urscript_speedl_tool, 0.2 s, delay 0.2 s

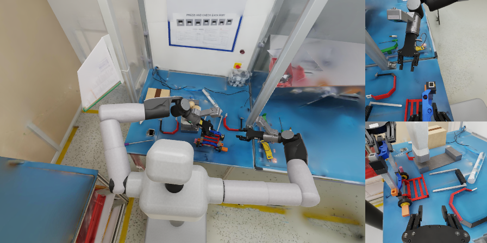R 353 1056 565, -80 49 36, 46 10 88, 41. L 180 974 526, 69 71 -13, -22 3 -97, 22. Camera 1173, 1 85 52, 100 -1 0

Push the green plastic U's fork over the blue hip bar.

speedl(in_tool([-0.048, 0.160, -0.108, -0.62, -0.07, 0.37]), a=5) # right
rq_move(106) # right
speedl(in_tool([0.000, 0.000, 0.000, 0.00, 0.00, 0.00]), a=5) # left
rq_move(255) # left
